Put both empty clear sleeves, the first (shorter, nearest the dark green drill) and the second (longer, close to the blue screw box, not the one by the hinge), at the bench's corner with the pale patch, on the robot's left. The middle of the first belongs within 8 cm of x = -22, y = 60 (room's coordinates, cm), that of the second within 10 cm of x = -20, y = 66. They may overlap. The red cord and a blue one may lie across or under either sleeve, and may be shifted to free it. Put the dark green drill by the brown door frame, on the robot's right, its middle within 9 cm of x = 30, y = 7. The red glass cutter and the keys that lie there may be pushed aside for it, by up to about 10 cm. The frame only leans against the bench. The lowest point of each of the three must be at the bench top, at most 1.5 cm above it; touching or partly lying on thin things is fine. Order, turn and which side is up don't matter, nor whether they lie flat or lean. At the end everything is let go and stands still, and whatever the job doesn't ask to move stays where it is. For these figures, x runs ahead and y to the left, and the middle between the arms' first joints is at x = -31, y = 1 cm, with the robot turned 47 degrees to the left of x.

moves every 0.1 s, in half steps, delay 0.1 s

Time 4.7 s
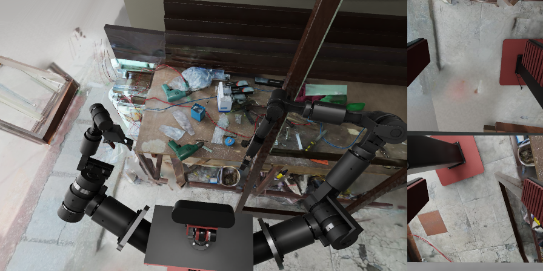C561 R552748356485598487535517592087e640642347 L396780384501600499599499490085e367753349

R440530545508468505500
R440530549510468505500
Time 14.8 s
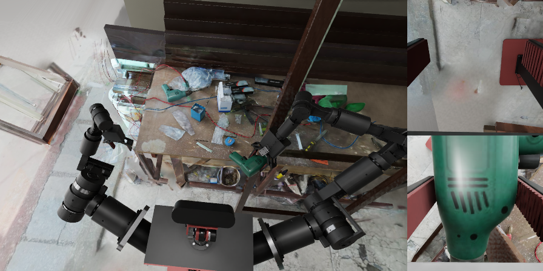C561 R574743350477596485442499582072e669658337 L396780384501600499599499490085e367753349

R607492489500490502490
R608496495500490500490
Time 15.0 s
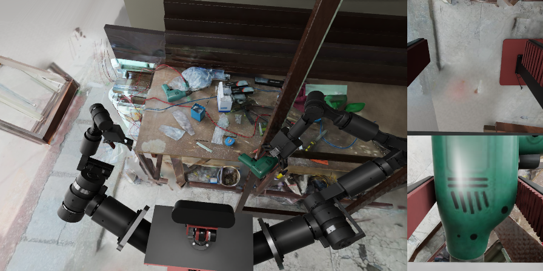C561 R582742349478596484440500580072e675666334 L396780384501600499599499490085e367753349

R608496497500492500490
R608496497500492502490
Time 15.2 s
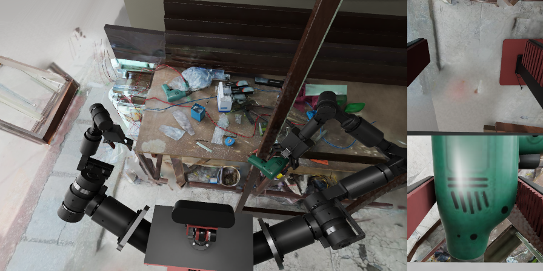C561 R594742348479596483436500577072e681678331 L396780384501600499599499490085e367753349

R608498497500490502490
R606498495500492502490
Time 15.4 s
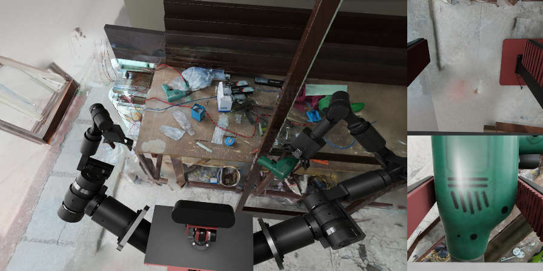C561 R608742348480596482432500574072e684692327 L396780384501600499599499490085e367753349

R607498503502492500490
R605498511502490500490
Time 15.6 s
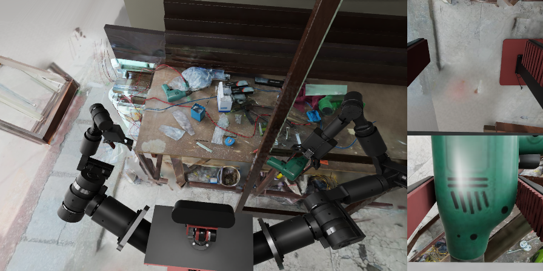C561 R619741348481596482430499571072e685700325 L396780384501600499599499490085e367753349

R591500534502488500490e494544499
R577500552504488500490e493520507
